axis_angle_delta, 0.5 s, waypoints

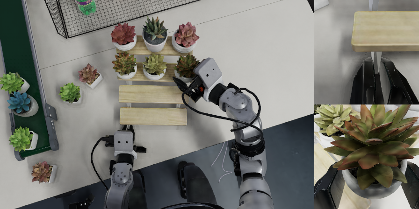R 378 -75 157, 73 57 -38, 61 -79 -3, 58. L 280 96 10, 89 -15 -43, -17 -99 -1, 8. Camera 144 29 825, 23 -3 -97, -14 -99 0

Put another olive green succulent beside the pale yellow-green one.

right position: 0.9 0.5 -1.1; rotation: -0.59 -0.79 -0.15 0.9; gripper: 7.8
left gripper: 0.0
